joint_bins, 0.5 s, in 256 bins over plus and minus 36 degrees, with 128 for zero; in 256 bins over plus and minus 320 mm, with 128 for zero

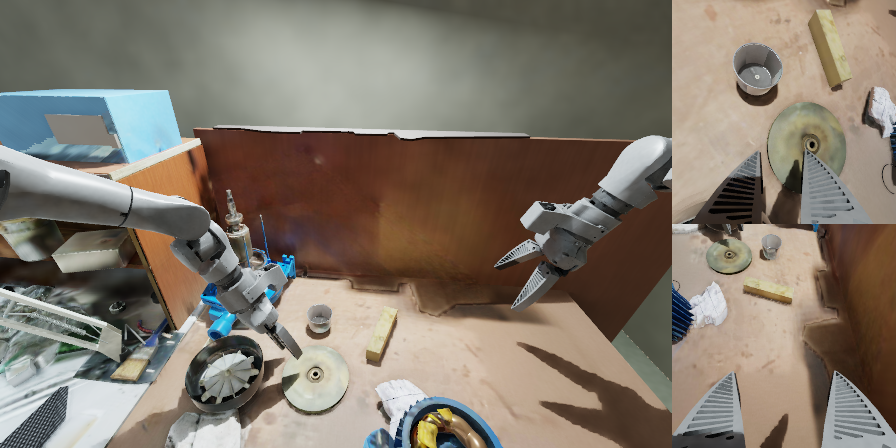R joints 84 -71 -151 -84 41 -5 65, 526 -390 211, 15 36 -92, 98 -20 7, 119. L joints -57 47 136 -96 -105 41 -16, 470 131 59, -1 -42 -91, -63 -70 33, 54. Base. Camera 44 22 651, 87 -1 -49, -1 -100 0

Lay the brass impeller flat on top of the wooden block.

119 206 131 77 144 106 48 255 128 128 128 128 128 128 128 116 128 128 128
